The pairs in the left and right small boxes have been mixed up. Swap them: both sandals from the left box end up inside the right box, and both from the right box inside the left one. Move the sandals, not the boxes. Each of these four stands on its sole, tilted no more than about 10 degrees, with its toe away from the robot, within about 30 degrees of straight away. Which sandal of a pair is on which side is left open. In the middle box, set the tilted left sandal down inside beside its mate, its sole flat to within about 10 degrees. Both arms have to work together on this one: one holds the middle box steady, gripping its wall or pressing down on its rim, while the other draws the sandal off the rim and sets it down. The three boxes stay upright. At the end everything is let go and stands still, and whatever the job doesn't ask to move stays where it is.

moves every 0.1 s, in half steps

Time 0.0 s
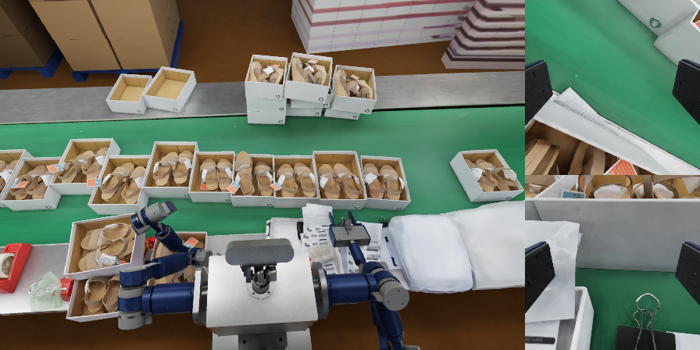C556 R585803400493537592600502507086e606786259 L388783388495587549580474554086e423778340

R500488504500500502460
R494472508500500504460 L498506498
R493468510500500502465 L498506496
R493468510500500504477
R495470510500500504491
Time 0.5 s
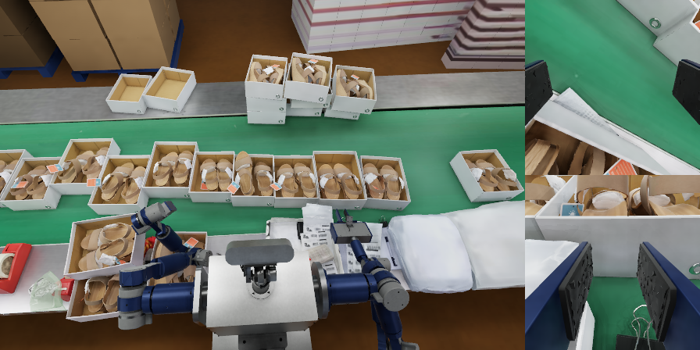C556 R586798402493539592600504506030e606789263 L388783388495587549580474554086e423778340

R493468510500500504500e482518525
R493468510e478520529
R494478508
R493482512498502504500
R493478520496502508500
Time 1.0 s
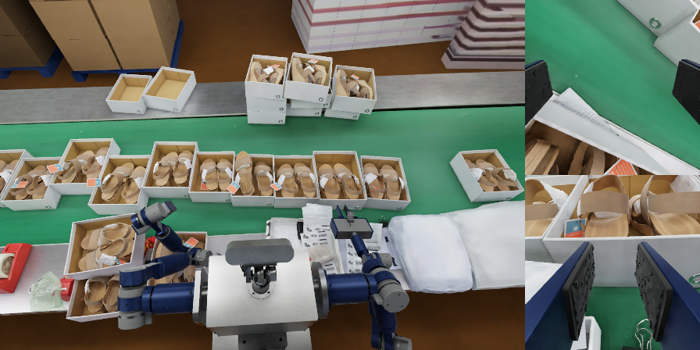C556 R585793404493541591600508504028e603793270 L388783388495587549580474554086e423778340

R491474523498502508500
R491476521498502508500
R491476521497502510500
R491476523498502508500
R491474523498500508500
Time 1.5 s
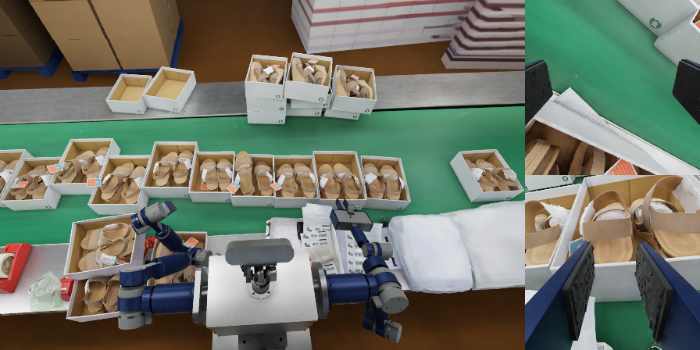C556 R584788410492545589599516501028e600798285 L388783388495587549580474554086e423778340

R493478518500500506500
R491480517500502506500e473510544
R491478519498502508500e470510558
R491474521498500508500
R491474523498500508500
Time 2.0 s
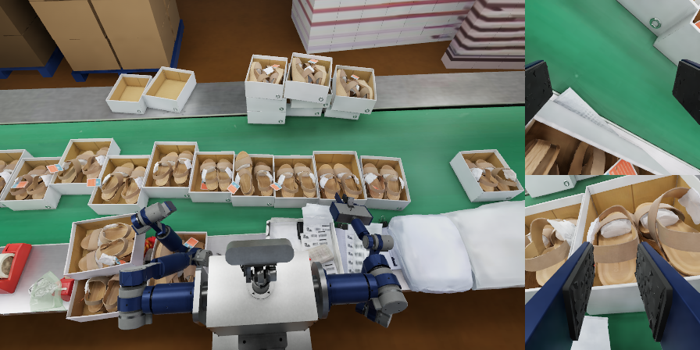C556 R583783415491547588598522498028e596800299 L388783388495587549580474554086e423778340

R491476523498502508500
R489476521498502508500
R491474521498502508500
R493480518498500506500
R491480517498500506500
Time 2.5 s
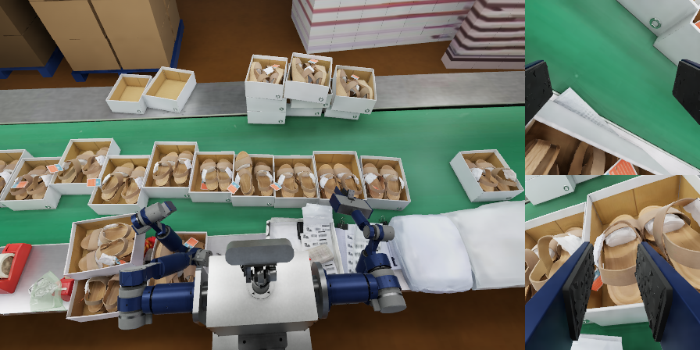C556 R582779420490550586596528494028e594799314 L388783388495587549580474554086e423778340

R491476519498502508500
R491474521498502508500
R491474523498500508500
R489476523498500508500
R491474523498502508500
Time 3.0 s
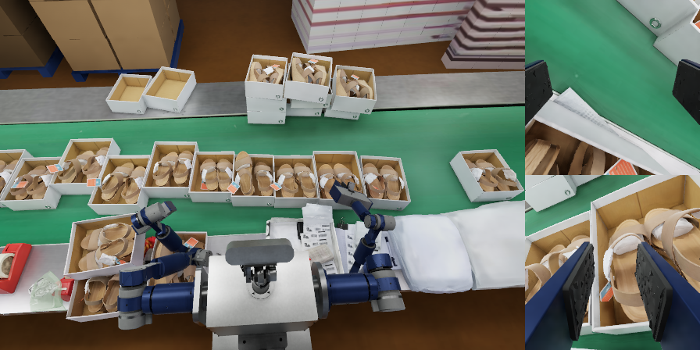C556 R581774425489553584593535490028e591796327 L388783388495587549580474554086e423778340

R491476521498502508500
R491478517
R491480515498500506500
R491478519496500508500
R491474521498500506500
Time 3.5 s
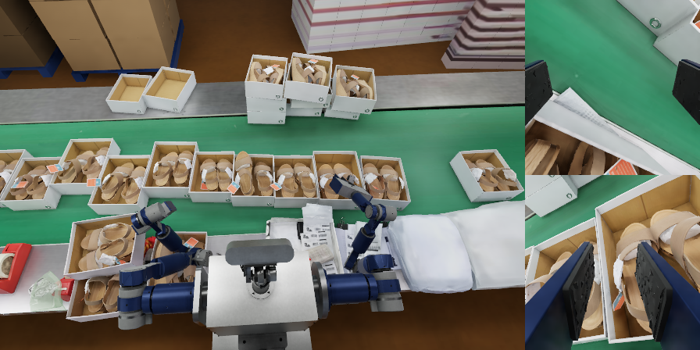C556 R580769430487556582590541487028e589791338 L388783388495587549580474554086e423778340

R491474521498502508500
R491476521498502508500
R491476521498500506500
R491476521498500508500
R491480517500502506500
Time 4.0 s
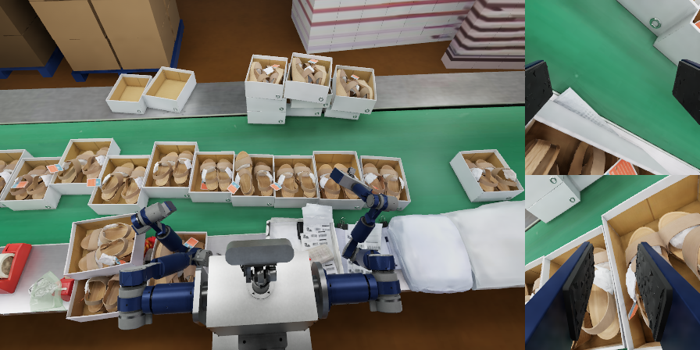C556 R579765435485558580587546483028e587786347 L388783388495587549580474554086e423778340

R493486510
R496492504
R496494502
R494494500
R494496500
R496496502
R498496502
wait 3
R498502500498500502500e498500502
R492508504496504508500e494500500
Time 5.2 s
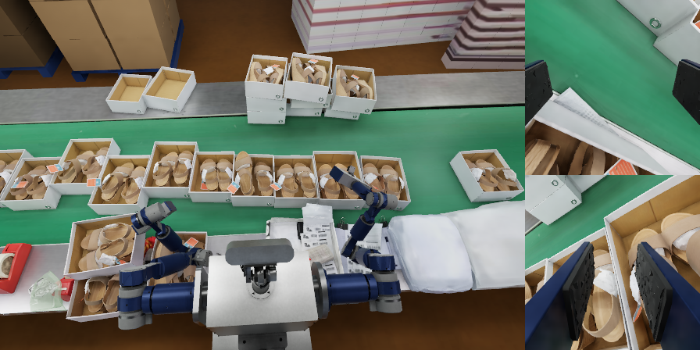C556 R578764436484558580586548482028e586785348 L388783388495587549580474554086e423778340

R486516507495510514500e486504493
R477526509493514518500e479508489
R469534510489518521500e473506488
R463538512488522525500e467506486
R457542511488524529500e463508482
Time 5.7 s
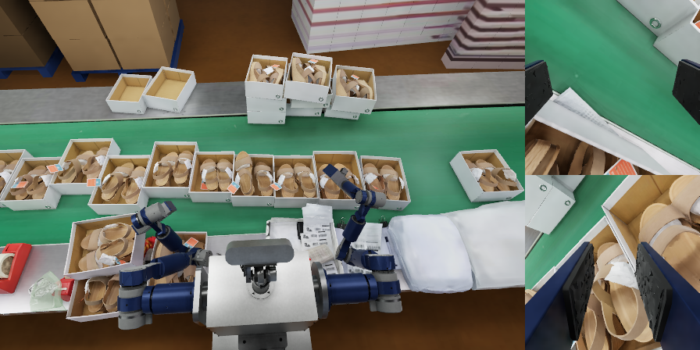C556 R570772439485562577569562463028e579786345 L388783388495587549580474554086e423778340

R451544509486526529500e459506482
R445544509486528529500e457504481
R442544507488530529500e455504477
R438542502488530529500e455504475
R436536502490528527500e457500477
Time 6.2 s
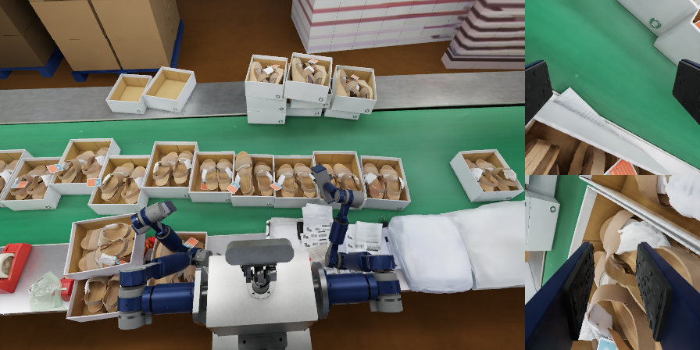C556 R555784441488567573536572440028e568787339 L388783388495587549580474554086e423778340

R436530500492528526500e457500477
R436524498495526524500e459498476
R438518496497524522500e461498478
R442512497499522520500e465496478
R448508497501518516500e469496480
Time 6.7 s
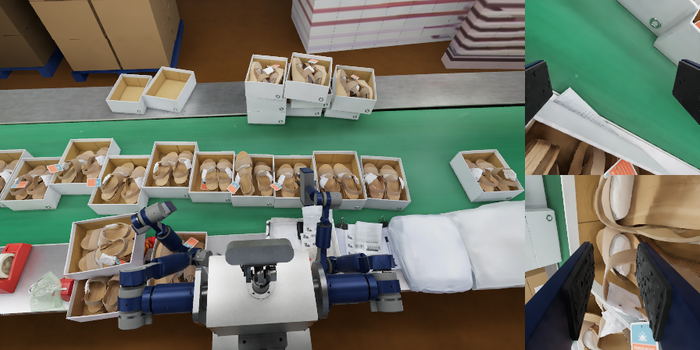C556 R538789440491567574504574433028e557787334 L388783388495587549580474554086e423778340

R454502495501516514500e475496484
R462500496501512512500e481496489
R472498498502508508500e485496491
R486500499500506506500e490498495
R496500500e498500498
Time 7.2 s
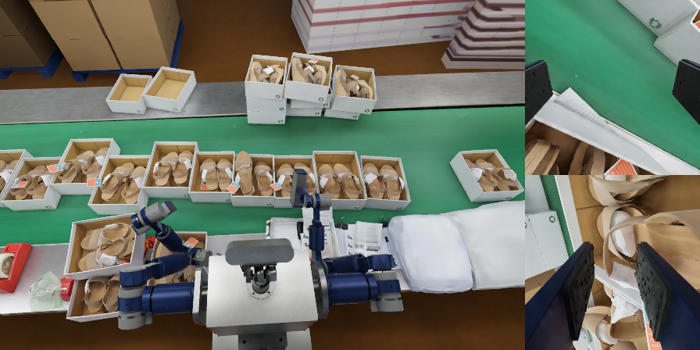C556 R531789439492566575492574434028e553786331 L388783388495587549580474554086e423778340

hold
hold
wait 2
R493504510
R489506519502500498500
R491506521
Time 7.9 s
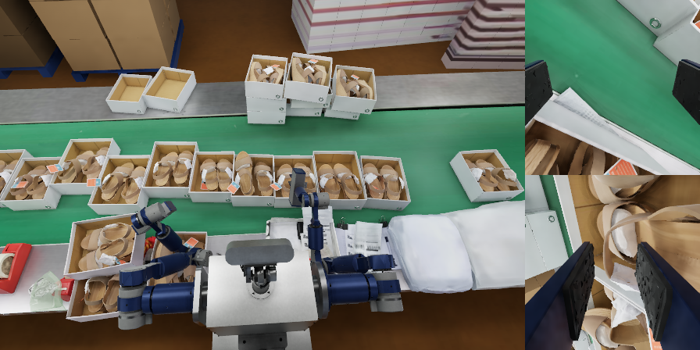C556 R529791442493566575492575434028e553786332 L388783388495587549580474554086e423778340

R491504519
R491504517
R493504516
R495504512
R497504510
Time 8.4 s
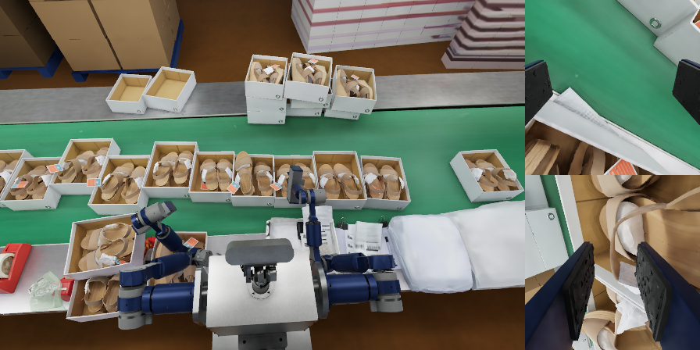C556 R527792446493566575493575434028e552784334 L388783388495587549580474554086e423778340

R499506510
R499508510
R500508508
R500506508
R498504508
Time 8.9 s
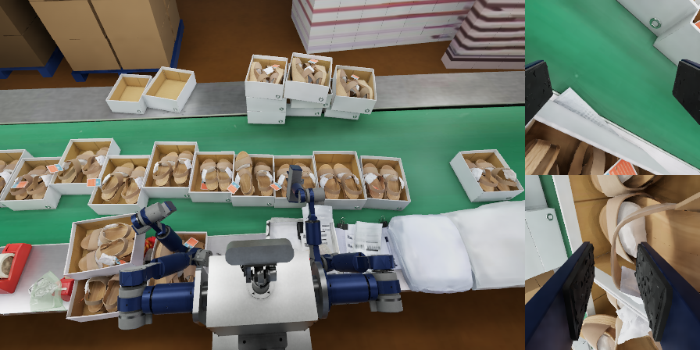C556 R527794448493566575493575434028e552784335 L388783388495587549580474554086e423778340

R500504506
R500504506
R500506506
R500506508
R500506508
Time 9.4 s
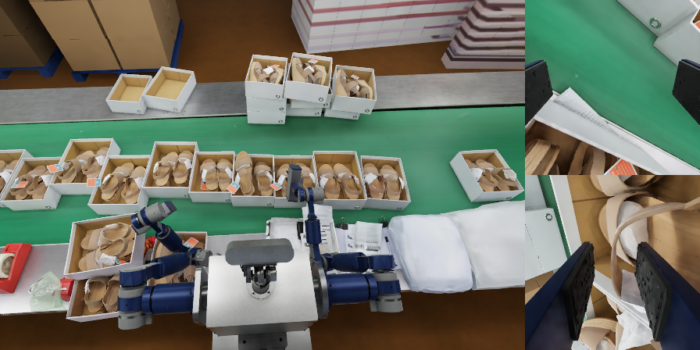C556 R527795450493566575493575434028e552784335 L388783388495587549580474554086e423778340

R500504506
R500504506
R500506506
R500504506
R500502504
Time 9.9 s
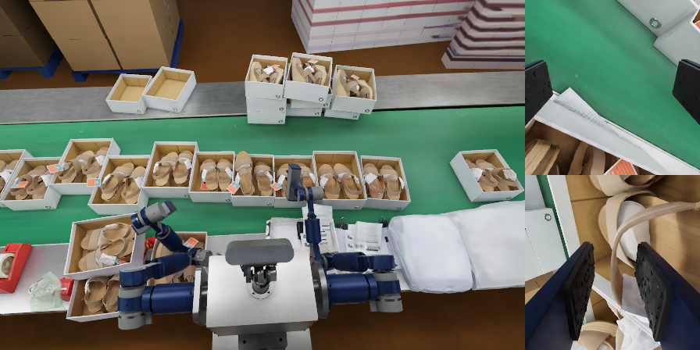C556 R527797451493566575493575434028e553784336 L388783388495587549580474554086e423778340

hold
hold
hold
R500500500502500500472
R500500500502500500472
R500500500500500500493
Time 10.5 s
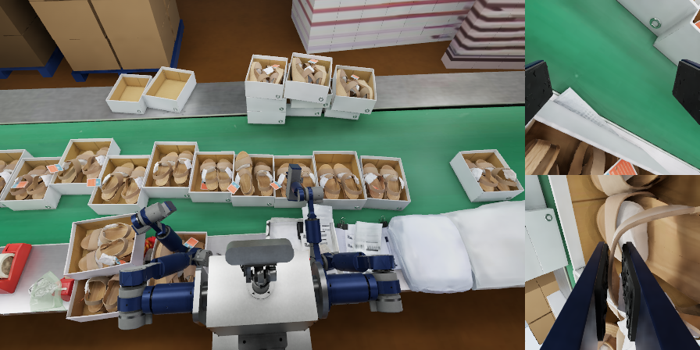C556 R527797452493565576493575434008e553784336 L388783388495587549580474554086e423778340

R498500500500500500493
R500500500500500500493
R500488502
R498476502
R496472502
R496472504502500500494
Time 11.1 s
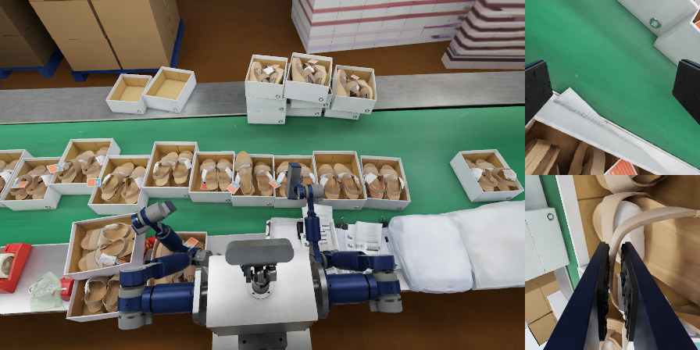C556 R526793452493566575492575434007e552782338 L388783388495587549580474554086e423778340

R498472504502500500494
R498470504500498500494
R498470504
R498472504
R498472502
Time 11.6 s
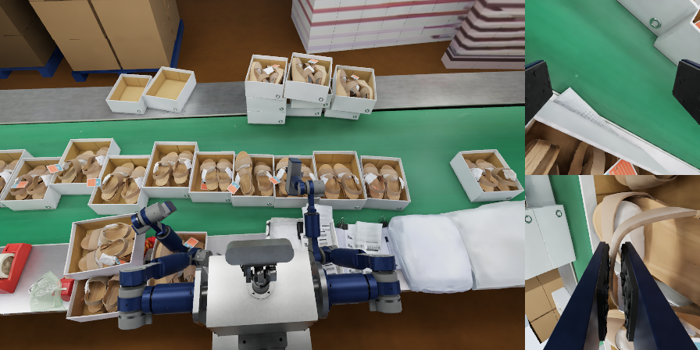C556 R525786453492566575492575434007e550779341 L388783388495587549580474554086e423778340

R500472500
R500472500
R500470502
R500470502
R500470500
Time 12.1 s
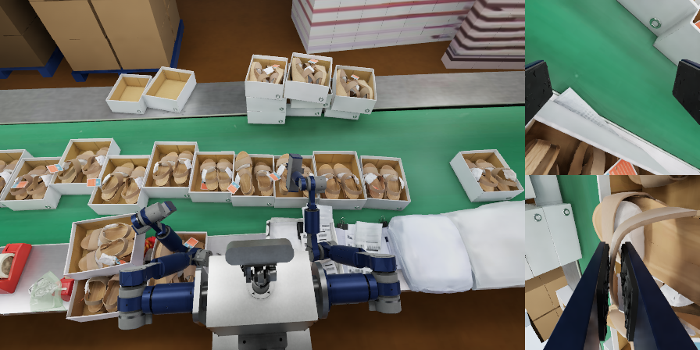C556 R525778453492566575492575434007e548775344 L388783388495587549580474554086e423778340

R498470500
R500472500
R500472500
R500472502
R500470502
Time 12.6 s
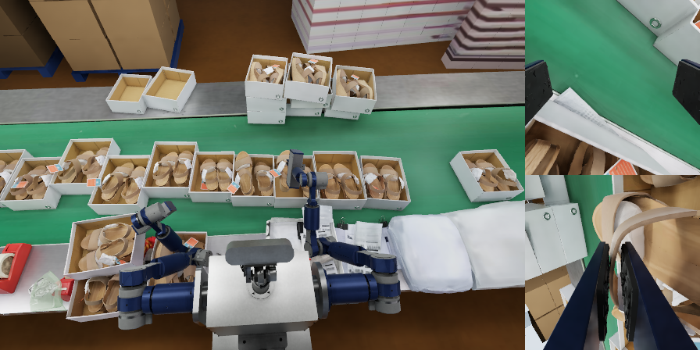C556 R526771453492566575492575434007e547771348 L388783388495587549580474554086e423778340

R500470500
R500472500
R500472500
R500470500
R500470502
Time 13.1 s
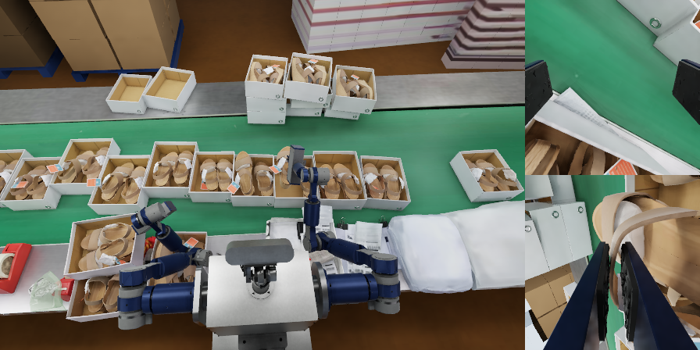C556 R525764453492566575492575434007e545767351 L388783388495587549580474554086e423778340

R498472502
R498472500
R500470500
R500470500
R500472500
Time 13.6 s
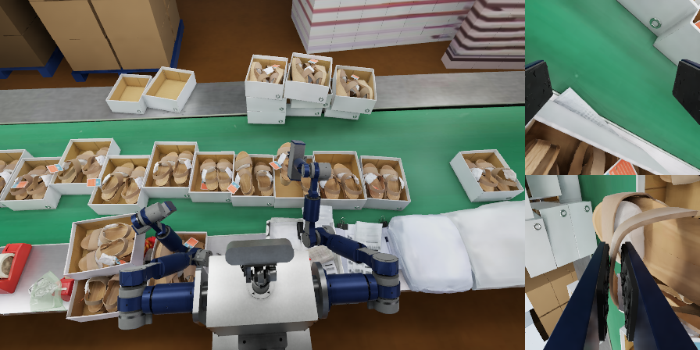C556 R525756453492566575492575434007e543762354 L388783388495587549580474554086e423778340

R500472500
R500470500
R500470500
R500484502
R500496502
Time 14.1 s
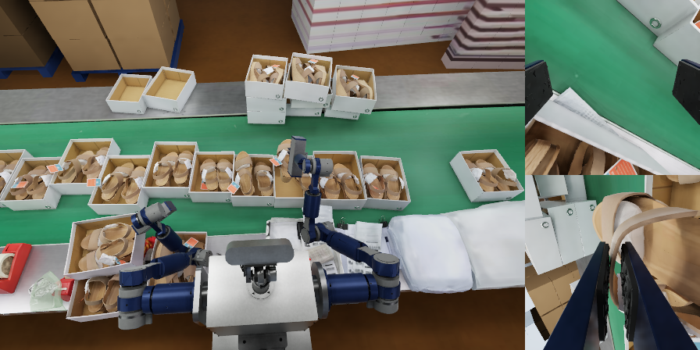C556 R525750453492566575492575434007e542758356 L388783388495587549580474554086e423778340

hold
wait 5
R476500497500494498494e498498498
R413502483500472496494e494498496
R340504456500446494494e490498493
R288510423500428492494e487496489
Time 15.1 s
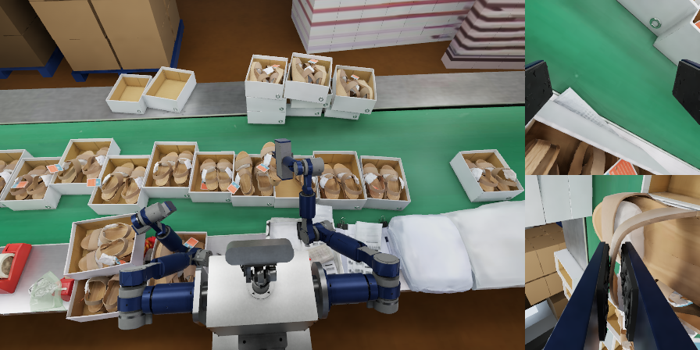C556 R501751446473566570515575435007e541757355 L388783388495587549580474554086e423778340

R266520386500418492494e485496489
R276528354499416490494e487496489
R302534334499418490494e487494489
R345536338498430492494e489498489
R392530365496446496494e490498491
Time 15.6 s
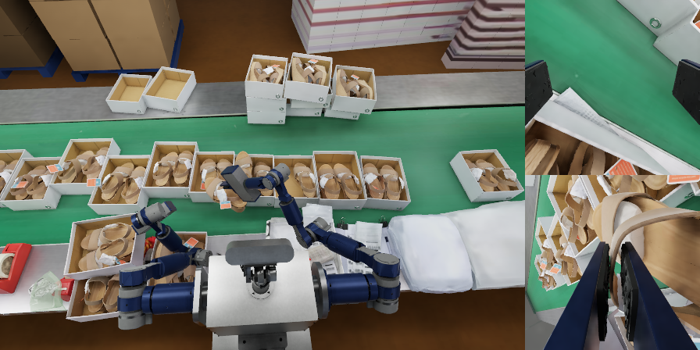C556 R449759407438570536559571462007e538756353 L388783388495587549580474554086e423778340

R443518418496468498494e494498496
R480506469498488498494e498498498
R496502494
hold
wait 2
R500512500
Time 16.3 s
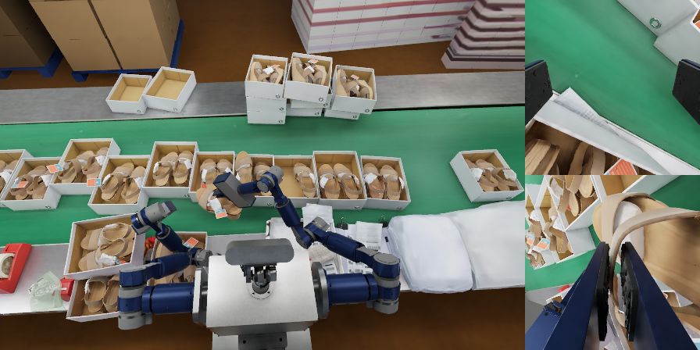C556 R444760400436571529563570467007e537756352 L388783388495587549580474554086e423778340

R502524500
R502528498498502502494
R500528498
R500528498
R502528498
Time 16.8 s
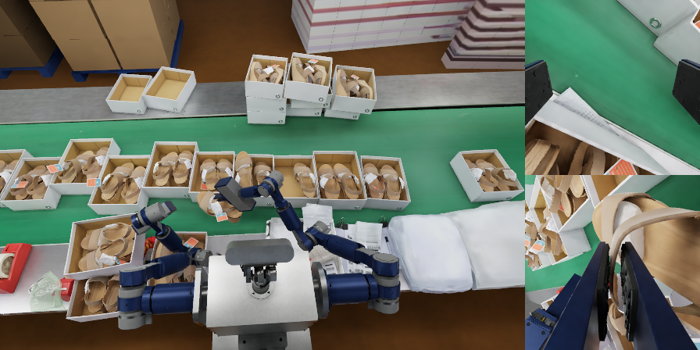C556 R445768400436571529562570466007e539761350 L388783388495587549580474554086e423778340

R502518500
R500520500
R498524500
R500528500
R502530500
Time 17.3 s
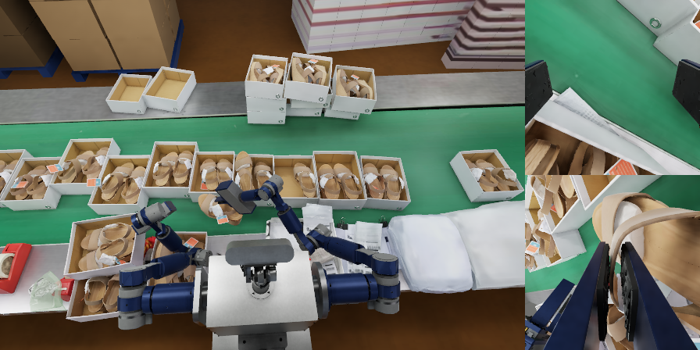C556 R445774400436571529562570466007e541765348 L388783388495587549580474554086e423778340

R500528500
R500528500
R500518500
R500518498
R500524498
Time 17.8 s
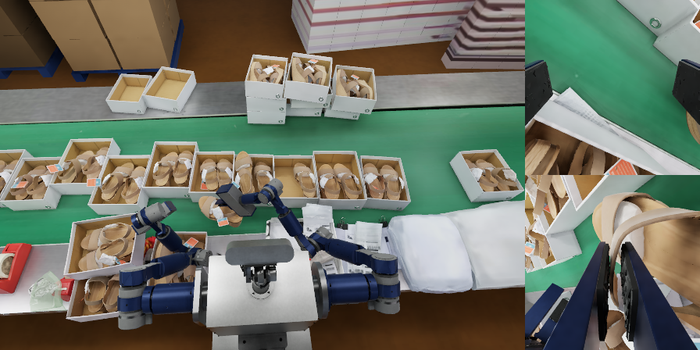C556 R445780400435571529562571466007e543768347 L388783388495587549580474554086e423778340

R500528500
R500528500
R500526500
R500524500
R500522500
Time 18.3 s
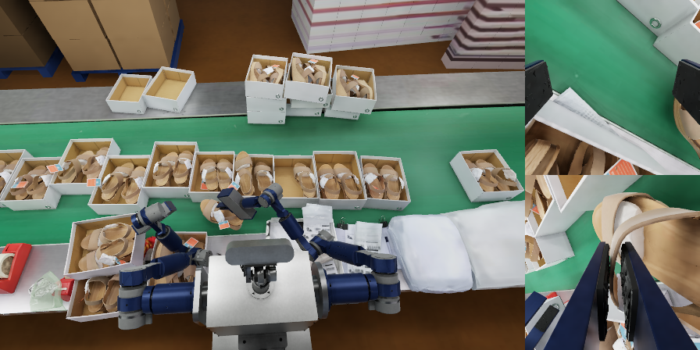C556 R445787400436571529562570466007e545771345 L388783388495587549580474554086e423778340

R500518500
R500516498
R500514498
R500514500
R500512500
